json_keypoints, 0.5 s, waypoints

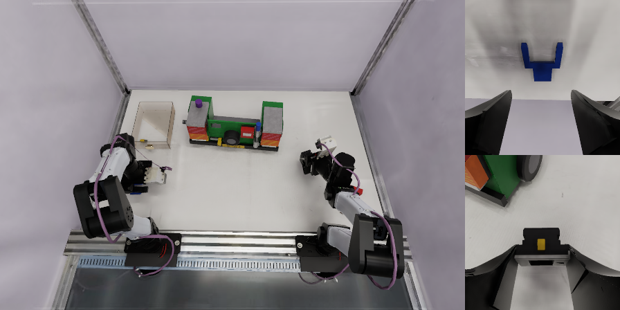R 318 -274 91, 88 33 -34, 36 -93 3, 55. L 211 417 58, 0 8 -100, -100 -4 0, 72. Camera -173 12 956, 50 1 -87, 2 -100 -1
{"right": {"points": [212.5, -313.8, 131.3, 304.5, -238.8, 89.9, 331.7, -308.7, 91.8]}, "left": {"points": [211.3, 407.1, 177.8, 164.7, 414.5, 58.2, 256.9, 418.6, 58.1]}}

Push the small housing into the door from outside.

{"right": {"points": [182.4, -290.2, 132.8, 266.4, -224.5, 75.4, 276.3, -255.3, 64.7]}, "left": {"points": [211.4, 406.8, 177.7, 164.9, 414.3, 58.2, 256.9, 418.2, 58.1]}}
